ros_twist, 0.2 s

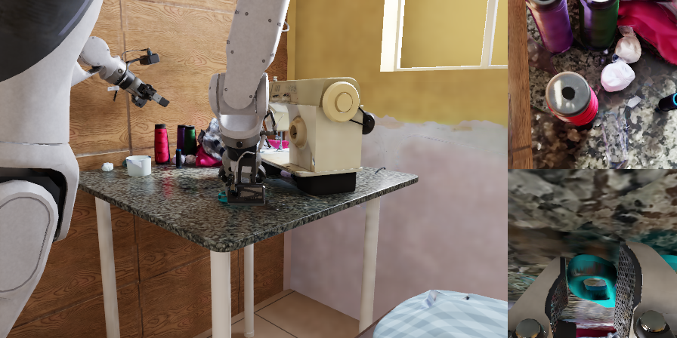R 312 -242 14, 33 27 -91, -63 77 0, 25. L 457 243 192, 80 -12 -59, -15 -99 -1, 121. Camera -308 -807 250, 74 64 -20, 65 -76 0

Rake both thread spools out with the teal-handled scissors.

right_twist: {linear: {x: 0.004, y: -0.003, z: 0.034}, angular: {x: -0.01, y: 0.00, z: 0.00}}
right_gripper: {position: 0.000}
left_twist: {linear: {x: 0.000, y: 0.000, z: 0.000}, angular: {x: 0.00, y: 0.00, z: 0.00}}
left_gripper: {position: 0.121}
